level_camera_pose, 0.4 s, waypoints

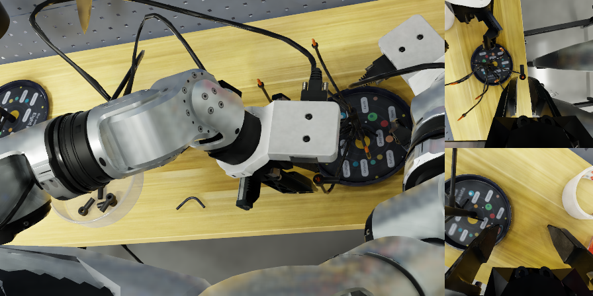R 4 681 352, -16 87 46, 89 -7 45, 82. L -121 600 255, 39 92 -5, -15 2 -99, 17. Camera 697, -30 85 43, 94 33 0
R501670338484587546589493545082 L470650314539592495485502401017

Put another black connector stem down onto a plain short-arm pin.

R501671337484588544589493545082 L465646315545589497491501400018
